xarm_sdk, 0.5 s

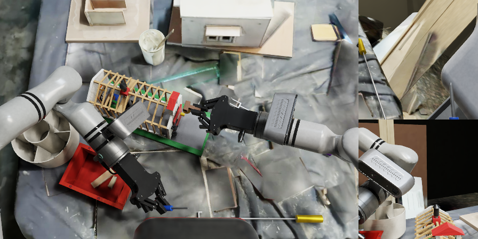R 366 -32 165, 33 91 -26, 94 -34 -1, 8. L 159 44 137, -69 -64 -35, -69 42 59, 10. Camera 108 2 853, 32 1 -95, 0 -100 -1
right.set_servo_cartesian([365.6, -32.5, 164.5, -178.7, -75.1, 68.6])
right.set_gripper_position(103)
left.set_servo_cartesian([159.0, 43.7, 137.4, 120.9, -47.0, -70.7])
left.set_gripper_position(133)

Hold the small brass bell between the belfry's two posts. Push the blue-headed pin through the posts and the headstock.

right.set_servo_cartesian([370.5, -18.3, 166.9, -178.5, -75.4, 68.3])
right.set_gripper_position(0)
left.set_servo_cartesian([172.9, 48.4, 139.5, 108.6, -37.4, -45.0])
left.set_gripper_position(0)
